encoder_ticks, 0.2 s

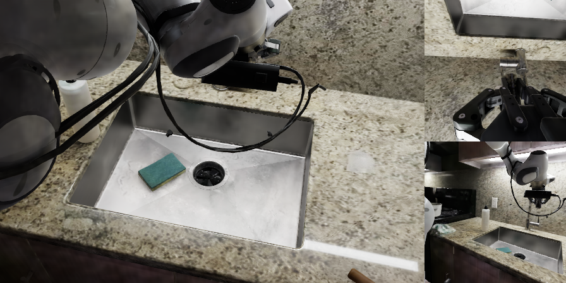R joints -7 8 -12 -116 38 159 -48, 681 -221 243, 63 -2 -78, 0 100 -2, 24. Camera -85 -303 807, 66 14 -74, 21 -98 0
1969,2135,1913,727,2476,3852,1497,24

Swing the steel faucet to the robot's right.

1911,2239,1908,885,2527,3753,1427,0
